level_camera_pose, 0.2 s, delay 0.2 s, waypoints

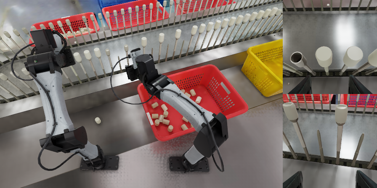R -55 553 522, -44 37 82, 88 1 47, 61. L -352 477 498, -24 63 74, 95 0 31, 44. Camera 874, -2 84 54, 100 2 0
R486638381456537582588501547061 L412619374476563574595500531044

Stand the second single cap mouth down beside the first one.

R498628387453534581587501550062 L412619374475562575595500531044
